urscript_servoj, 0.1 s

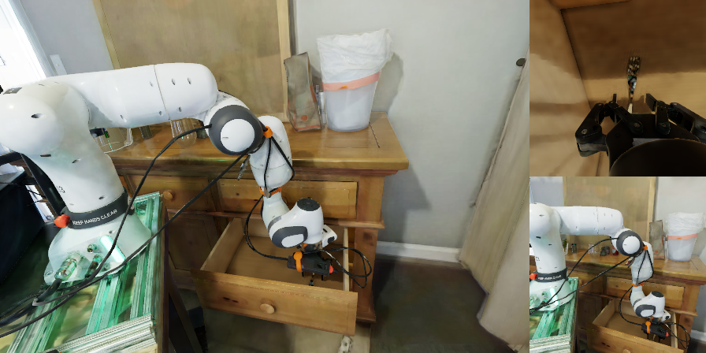R joints -1 90 2 -85 4 178 -55, 527 20 -448, 4 6 -100, -78 63 0, 67. Camera 224 -584 354, 24 85 -47, 94 -32 -11
servoj([-0.0166, 1.5651, 0.0380, -1.4870, 0.0624, 3.1138, -0.9593])
rq_move(59)

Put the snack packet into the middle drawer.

servoj([-0.0346, 1.3958, 0.0421, -1.7015, 0.0603, 3.1588, -0.9683])
rq_move(1)
